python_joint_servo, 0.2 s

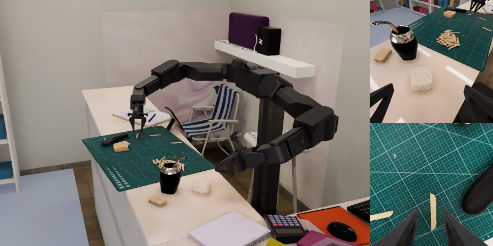R joints -86 34 103 -59 -80 43 47, 570 -188 34, 14 35 -93, 94 -35 1, 37. L joints 31 -82 -37 65 64 -69 -2, 397 493 126, 58 -69 -43, -77 -64 0, 99. Camera 982 1689 772, -32 -88 -34, -94 34 0
right.servo_j([-1.498, 0.596, 1.804, -1.031, -1.403, 0.743, 0.813])
right.gripper.move(0.037)
left.servo_j([0.540, -1.435, -0.645, 1.126, 1.124, -1.212, -0.036])
left.gripper.move(0.099)

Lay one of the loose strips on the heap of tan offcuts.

right.servo_j([-1.482, 0.587, 1.806, -1.001, -1.386, 0.762, 0.796])
right.gripper.move(0.039)
left.gripper.move(0.100)
